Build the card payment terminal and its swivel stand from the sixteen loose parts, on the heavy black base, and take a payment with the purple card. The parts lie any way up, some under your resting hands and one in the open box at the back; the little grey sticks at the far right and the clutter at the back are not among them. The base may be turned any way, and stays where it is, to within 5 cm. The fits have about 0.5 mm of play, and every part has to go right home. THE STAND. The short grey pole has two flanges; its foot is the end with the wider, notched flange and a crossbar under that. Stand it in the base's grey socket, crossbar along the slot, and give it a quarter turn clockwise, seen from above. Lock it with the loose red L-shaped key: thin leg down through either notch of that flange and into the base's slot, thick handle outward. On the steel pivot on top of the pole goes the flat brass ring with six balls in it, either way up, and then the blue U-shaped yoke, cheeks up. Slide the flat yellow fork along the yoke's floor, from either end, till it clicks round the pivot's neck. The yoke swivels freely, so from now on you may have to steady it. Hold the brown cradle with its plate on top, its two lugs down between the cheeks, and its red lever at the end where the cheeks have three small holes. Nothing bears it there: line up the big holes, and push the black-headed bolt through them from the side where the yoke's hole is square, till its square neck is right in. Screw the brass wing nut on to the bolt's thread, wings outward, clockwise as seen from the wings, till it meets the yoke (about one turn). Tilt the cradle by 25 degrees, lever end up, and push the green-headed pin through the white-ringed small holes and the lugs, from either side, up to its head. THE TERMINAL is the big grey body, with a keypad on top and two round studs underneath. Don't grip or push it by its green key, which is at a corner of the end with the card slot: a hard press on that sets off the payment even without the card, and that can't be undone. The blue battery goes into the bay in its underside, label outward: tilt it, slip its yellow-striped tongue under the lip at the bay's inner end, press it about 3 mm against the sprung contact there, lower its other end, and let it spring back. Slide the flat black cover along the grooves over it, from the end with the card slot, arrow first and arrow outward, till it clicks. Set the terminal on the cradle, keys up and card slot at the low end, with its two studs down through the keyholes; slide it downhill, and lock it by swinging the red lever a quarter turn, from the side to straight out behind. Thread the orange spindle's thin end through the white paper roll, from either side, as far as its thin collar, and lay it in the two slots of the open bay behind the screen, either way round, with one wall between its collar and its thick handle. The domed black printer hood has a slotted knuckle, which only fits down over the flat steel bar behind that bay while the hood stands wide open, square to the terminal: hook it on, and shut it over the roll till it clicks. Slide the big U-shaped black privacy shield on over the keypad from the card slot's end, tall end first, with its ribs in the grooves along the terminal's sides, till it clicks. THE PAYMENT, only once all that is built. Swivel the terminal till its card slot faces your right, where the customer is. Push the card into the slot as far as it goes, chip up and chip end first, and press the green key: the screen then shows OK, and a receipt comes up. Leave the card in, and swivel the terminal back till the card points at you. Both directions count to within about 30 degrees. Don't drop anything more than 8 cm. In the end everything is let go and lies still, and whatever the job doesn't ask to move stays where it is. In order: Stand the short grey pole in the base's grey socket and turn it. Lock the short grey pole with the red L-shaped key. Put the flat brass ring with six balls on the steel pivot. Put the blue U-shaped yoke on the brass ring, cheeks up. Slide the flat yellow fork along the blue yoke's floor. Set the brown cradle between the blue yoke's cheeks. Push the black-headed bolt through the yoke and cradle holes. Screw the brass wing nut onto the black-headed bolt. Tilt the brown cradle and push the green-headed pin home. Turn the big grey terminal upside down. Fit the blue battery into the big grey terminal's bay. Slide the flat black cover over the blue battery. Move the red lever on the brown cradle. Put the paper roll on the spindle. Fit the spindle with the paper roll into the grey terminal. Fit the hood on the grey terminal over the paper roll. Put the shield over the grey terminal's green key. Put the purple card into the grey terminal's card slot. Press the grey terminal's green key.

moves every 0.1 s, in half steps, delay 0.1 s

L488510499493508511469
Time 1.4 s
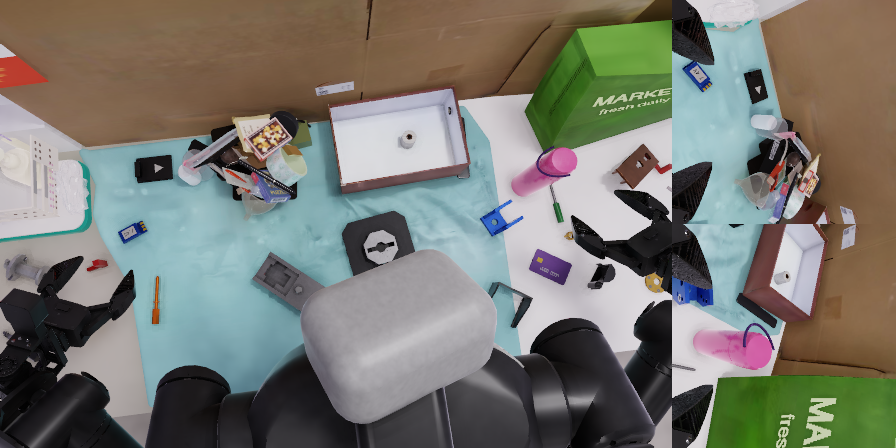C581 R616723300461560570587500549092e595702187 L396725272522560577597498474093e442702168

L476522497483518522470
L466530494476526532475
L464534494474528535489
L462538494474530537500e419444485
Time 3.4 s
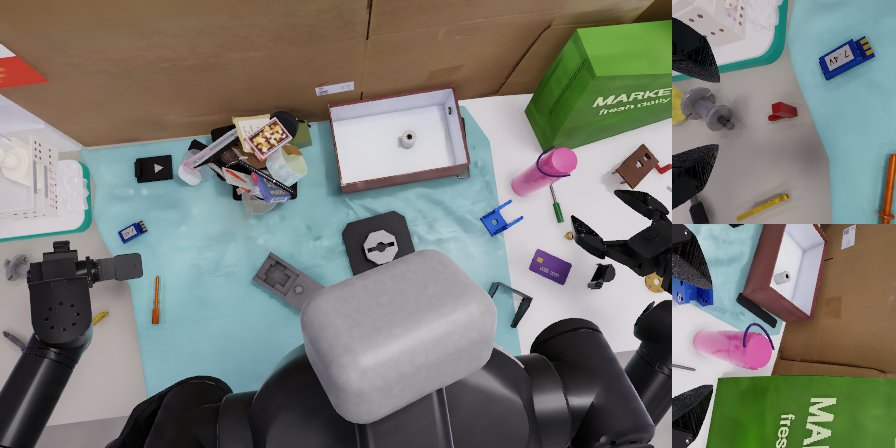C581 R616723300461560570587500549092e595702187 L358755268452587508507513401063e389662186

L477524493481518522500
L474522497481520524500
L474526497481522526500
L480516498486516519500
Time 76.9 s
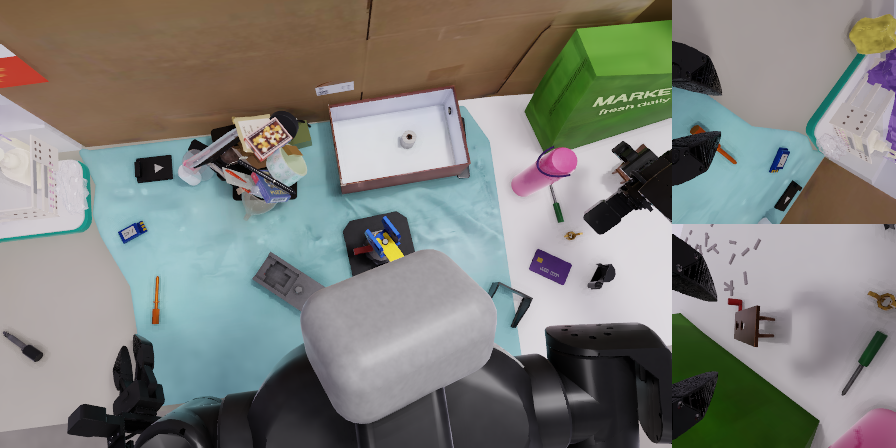C581 R655746321540586533436501577071e645630238 L388762231459556572571470564036e419654147

R517552496502512500500 L377522470494476534500e539570496
R505520494 L375522470494478534500e540578503
L373524467494476534500
L375526470494476534500
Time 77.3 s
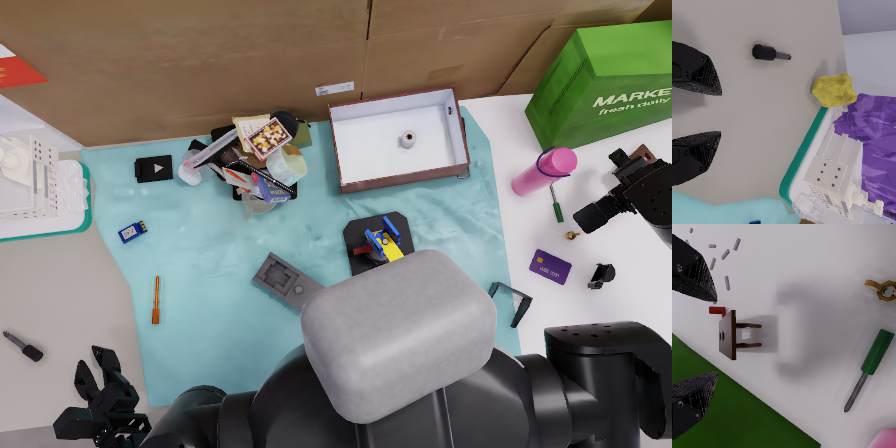C581 R658755320542585531441500581071e645639240 L364767224436547561564489576036e425667148

L394524476497480528500
L410522480497482524500
L449512488498490514500e516546522
L482502498500496504500e511518507
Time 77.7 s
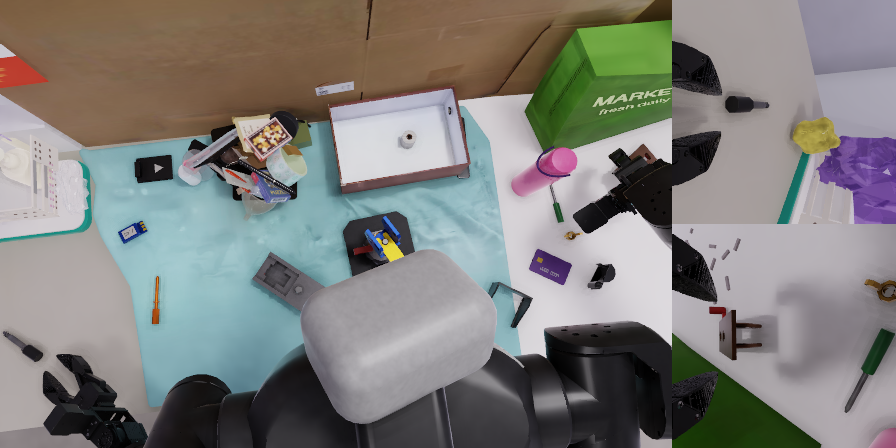C581 R658755320542585531441500581071e645639240 L345771219421536550555503584036e428681153

L496498498
L496496500
hold
hold
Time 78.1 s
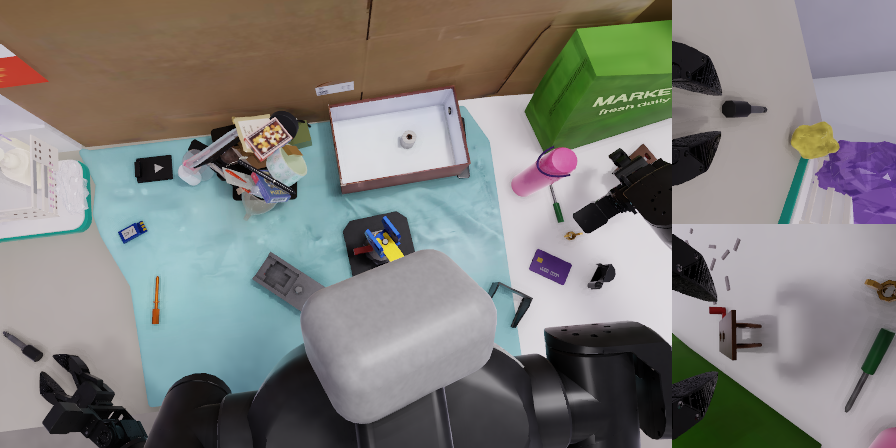C581 R658755320542585531441500581071e645640240 L344772219420535549554503584036e429683154

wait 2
R506512503
R509522505500498500500
R511530507
R511530507
R511530507
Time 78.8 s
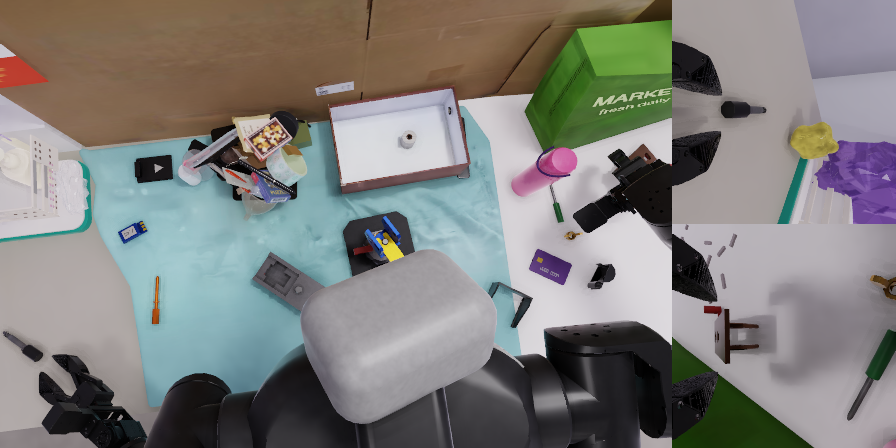C581 R660759321542585531441500581071e645643240 L344771219420535549554503584036e429683154

R511528507500496500500
R506516505500496500460
R502506500498500500460
R498502500498500500460
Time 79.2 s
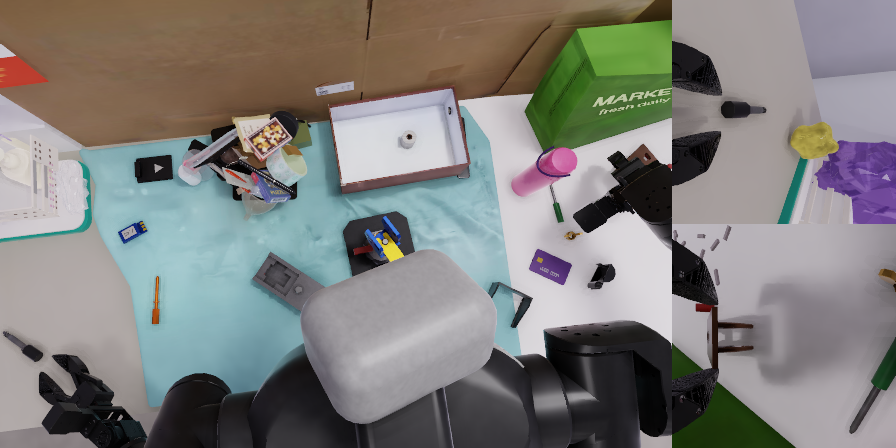C581 R662763322542585531440500580060e645647241 L344771219420535549554503584036e429683154

R498502500500498500460
R498502500500498500460
R498502498500498500460
hold
